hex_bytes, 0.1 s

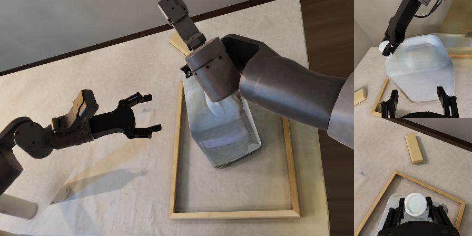R -174 485 460, -32 63 71, 91 0 41, 37. L -295 493 355, 85 44 30, 22 22 -95, 71. Camera 717, -37 78 51, 90 43 0

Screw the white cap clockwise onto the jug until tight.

8007FF8007537F7891FFF800800800800800800007
